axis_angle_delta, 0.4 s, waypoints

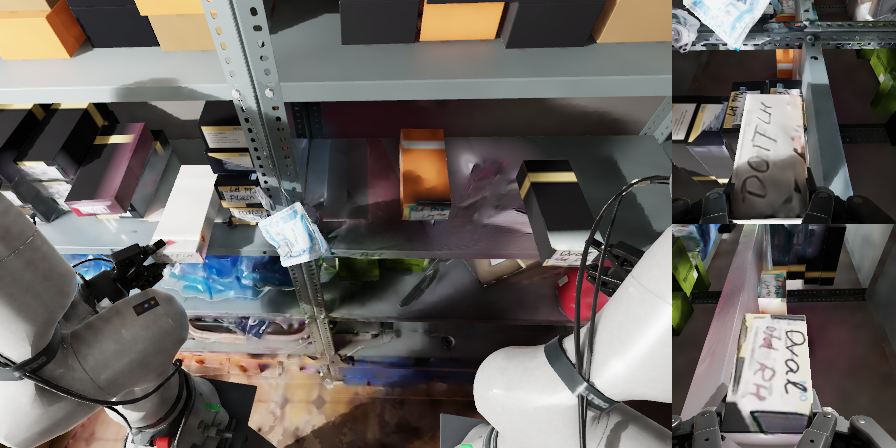R 405 -477 54, 61 79 -1, 1 0 100, 62. L 300 425 48, 77 -64 0, 0 0 -100, 52. Camera -114 -64 796, 57 13 -81, 15 -99 -5

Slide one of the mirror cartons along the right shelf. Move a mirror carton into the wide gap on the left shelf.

right position: -0.3 -1.0 -0.2; rotation: 0.34 -0.76 0.56 0.5; gripper: 2.1
left position: 0.0 0.0 0.0; rotation: -0.58 -0.64 0.51 0.1; gripper: 1.3
